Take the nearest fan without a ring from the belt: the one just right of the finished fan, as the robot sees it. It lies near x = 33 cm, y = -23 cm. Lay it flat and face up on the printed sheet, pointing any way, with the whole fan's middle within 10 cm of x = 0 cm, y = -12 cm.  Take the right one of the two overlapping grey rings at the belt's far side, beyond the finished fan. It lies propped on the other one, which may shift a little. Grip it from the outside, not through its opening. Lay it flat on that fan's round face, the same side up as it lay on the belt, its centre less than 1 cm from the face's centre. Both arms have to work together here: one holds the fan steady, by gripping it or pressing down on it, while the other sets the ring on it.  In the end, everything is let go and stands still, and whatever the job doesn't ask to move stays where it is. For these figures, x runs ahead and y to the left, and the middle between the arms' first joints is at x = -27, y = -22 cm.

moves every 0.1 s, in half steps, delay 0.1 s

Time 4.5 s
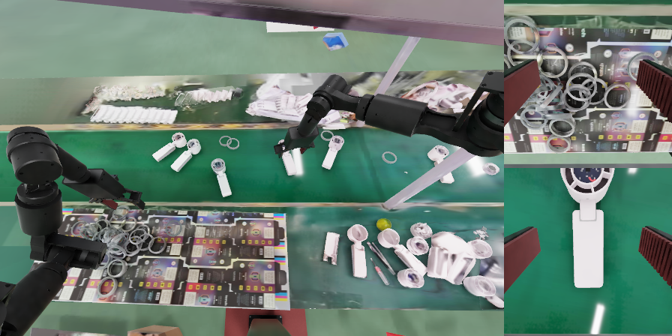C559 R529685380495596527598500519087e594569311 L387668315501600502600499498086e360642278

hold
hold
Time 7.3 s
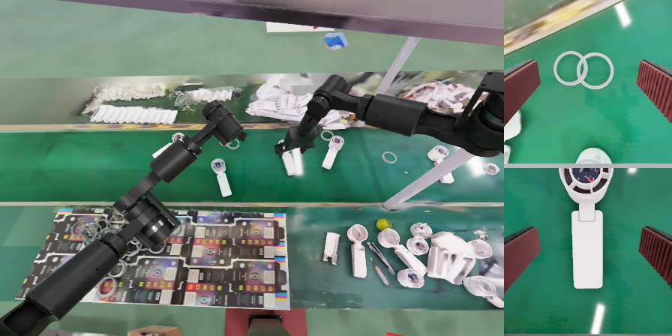C559 R529685380494596527598500519085e594570311 L466679404501586550592519466086e415625300

R501518497500500500491 L500528504
R500518496 L500530504
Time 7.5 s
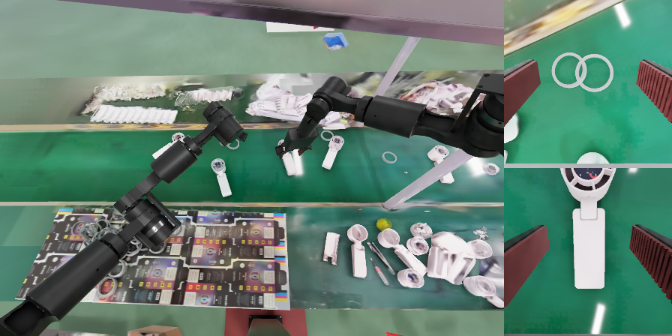C559 R528687380494596527598501519073e594570311 L466682404501586551592519466086e415626300

R501518497 L502530504
R499512498 L501522502
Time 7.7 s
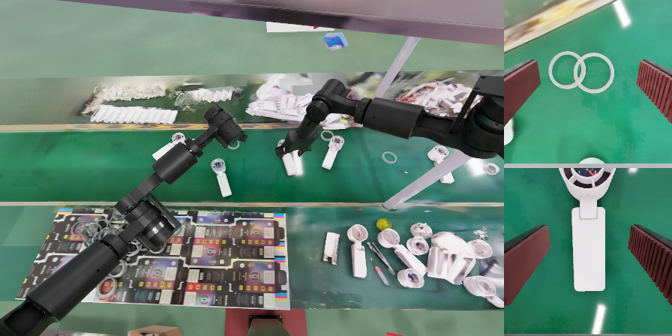C559 R528689380494596527598501519073e594571311 L467685405501586551592519466086e416626299

R501512497500500500495 L499522503500502500495
R501516497500500500495 L501526506500502500495
